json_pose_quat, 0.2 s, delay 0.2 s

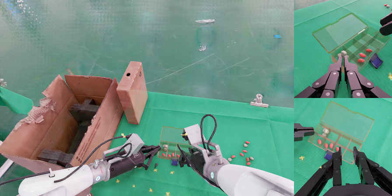R 528 27 64, 52 33 -79, 50 -87 -3, 25. L 533 141 40, 64 -57 -52, -66 -75 0, 4. Camera 227 28 725, 62 24 -75, 22 -97 -12
{"right": {"position": [0.528, 0.027, 0.064], "rotation": [0.096, -0.915, -0.240, -0.309], "gripper": 0.025}, "left": {"position": [0.533, 0.141, 0.040], "rotation": [0.175, 0.814, -0.310, 0.460], "gripper": 0.004}}

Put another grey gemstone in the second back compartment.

{"right": {"position": [0.529, -0.020, 0.061], "rotation": [0.066, -0.946, -0.161, -0.275]}, "left": {"position": [0.529, 0.142, 0.035], "rotation": [0.173, 0.816, -0.313, 0.454], "gripper": 0.003}}
